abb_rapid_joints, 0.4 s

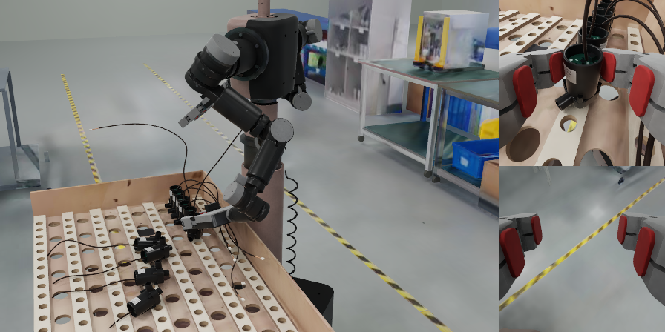R joints -103 88 -120 132 -26 -74 -158, 536 -405 193, 76 1 -65, 2 -100 1, 106. L joints -38 -105 39 -84 -103 86 135, 127 305 73, 78 -47 -41, -52 -85 -1, 42. Torso joints 78. Base. Camera -727 1817 896, 37 -86 -34, -92 -39 0
T_ROB_R: MoveAbsJ [-103.3,87.7,-120.3,131.5,-26.1,-73.9,-157.8], vmax, fine, tool0;
T_ROB_R: g_MoveTo 106.0;
T_ROB_L: MoveAbsJ [-38.4,-105.0,39.5,-83.6,-103.2,86.2,135.3], vmax, fine, tool0;
T_ROB_L: g_MoveTo 41.9;
Set_torso [78.5];
Set_base [0.0,0.0,0.0];

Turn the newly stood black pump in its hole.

T_ROB_L: MoveAbsJ [-40.4,-96.1,42.3,-84.4,-100.6,88.4,131.0], vmax, fine, tool0;
T_ROB_L: g_MoveTo 41.5;
Set_base [0.0,-0.1,0.1];
